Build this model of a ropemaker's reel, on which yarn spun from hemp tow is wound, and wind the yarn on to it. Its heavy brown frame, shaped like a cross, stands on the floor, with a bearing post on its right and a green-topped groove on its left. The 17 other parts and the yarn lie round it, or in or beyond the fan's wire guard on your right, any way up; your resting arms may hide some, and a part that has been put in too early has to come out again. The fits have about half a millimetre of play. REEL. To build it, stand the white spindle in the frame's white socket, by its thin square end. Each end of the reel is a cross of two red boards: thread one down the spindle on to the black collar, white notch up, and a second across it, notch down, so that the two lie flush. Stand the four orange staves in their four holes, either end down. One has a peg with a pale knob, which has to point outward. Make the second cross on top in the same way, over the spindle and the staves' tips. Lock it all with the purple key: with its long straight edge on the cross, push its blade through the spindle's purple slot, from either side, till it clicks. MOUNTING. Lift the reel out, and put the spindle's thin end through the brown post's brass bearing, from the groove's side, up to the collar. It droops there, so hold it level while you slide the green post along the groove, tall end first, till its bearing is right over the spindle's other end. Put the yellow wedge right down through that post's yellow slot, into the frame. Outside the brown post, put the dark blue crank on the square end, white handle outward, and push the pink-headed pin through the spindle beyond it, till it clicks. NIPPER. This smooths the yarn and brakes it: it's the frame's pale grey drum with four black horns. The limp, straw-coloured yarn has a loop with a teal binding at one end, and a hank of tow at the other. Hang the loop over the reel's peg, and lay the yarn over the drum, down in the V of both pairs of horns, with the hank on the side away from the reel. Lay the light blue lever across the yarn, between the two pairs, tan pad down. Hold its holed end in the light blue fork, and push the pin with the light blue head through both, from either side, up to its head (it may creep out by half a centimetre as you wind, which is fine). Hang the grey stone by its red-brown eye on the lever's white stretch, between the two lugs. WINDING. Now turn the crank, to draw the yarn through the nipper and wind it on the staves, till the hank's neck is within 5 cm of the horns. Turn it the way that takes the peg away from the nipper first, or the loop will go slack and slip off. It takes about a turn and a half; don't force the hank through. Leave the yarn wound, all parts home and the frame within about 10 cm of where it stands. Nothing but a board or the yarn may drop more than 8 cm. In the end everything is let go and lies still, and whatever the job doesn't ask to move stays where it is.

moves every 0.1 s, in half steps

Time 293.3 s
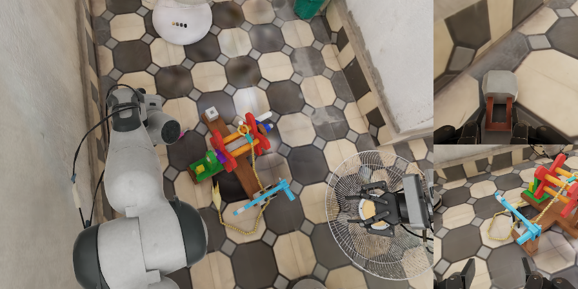C571 R604683264425566500509510599060e589577186 L435743360447570548566499575033e480623243

L507432489492504505490
L512424479483508509490
L523430466475512510490
L529436462471514512490
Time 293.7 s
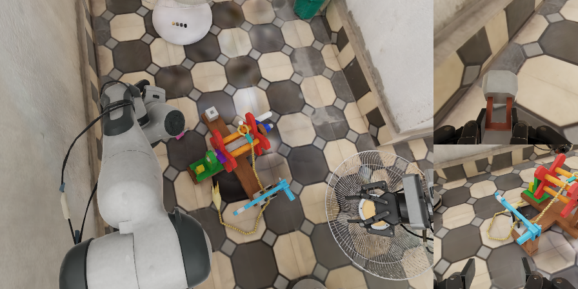C571 R604683264425566500509510599060e589577186 L439729356446572543572513568033e481612237

L532442453471514512490
L536442451471514512490
L540448449471516510490
L540452445469516509490
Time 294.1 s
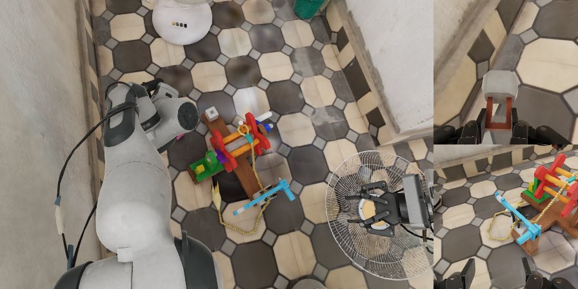C571 R604683264425566500509510599060e589577186 L446718346444576534577533554033e484601229

L542458442471516508490
L543460442471516508490
L545464442471516508490
L547468440471516508490
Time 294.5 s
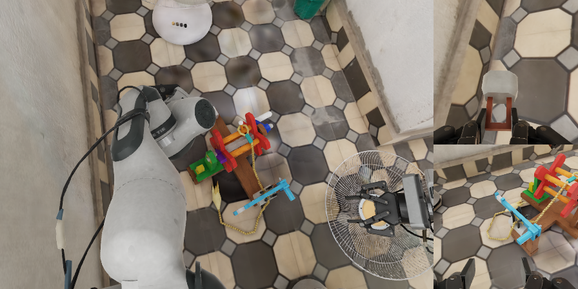C571 R604683264425566500509510599060e589577186 L456711335443578524581548535033e488593220

L547470438471516508490
L545472438470516506490
L547474438470516504490
L547476438470518504490
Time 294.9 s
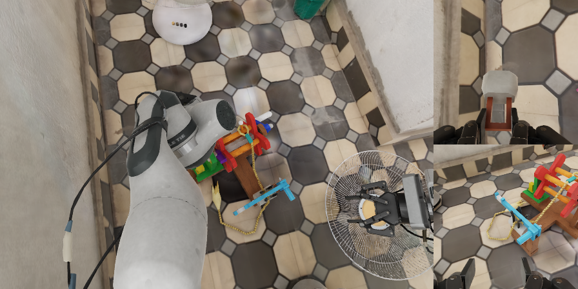C571 R604683264425566500509510599060e589577186 L466706322442580515581557512033e491588213

L549480436470518506490
L547480438470516504490
L547482438470516504490
L547484438470516502490
